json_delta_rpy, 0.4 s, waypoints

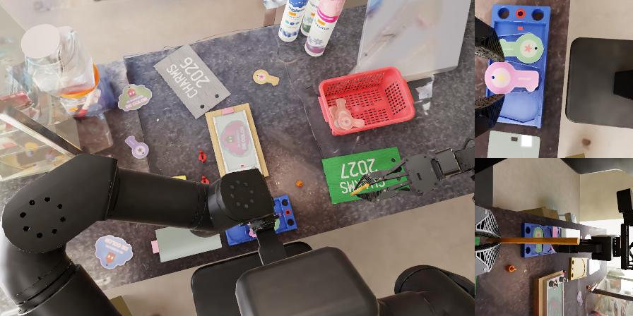R 229 -255 104, 1 87 -49, 100 -1 0, 6. L 245 0 40, -1 1 -100, -8 100 1, 44. Camera 166 54 931, 25 -6 -97, -25 -97 0

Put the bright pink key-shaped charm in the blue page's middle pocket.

{"right": {"position": {"x": -0.2, "y": -0.3, "z": 0.5}, "rotation": {"roll": -0.3, "pitch": 0.0, "yaw": 0.2}, "grip": 0.00}, "left": {"position": {"x": 1.6, "y": -2.2, "z": -14.3}, "rotation": {"roll": -0.2, "pitch": -0.7, "yaw": 2.3}, "grip": 0.40}}
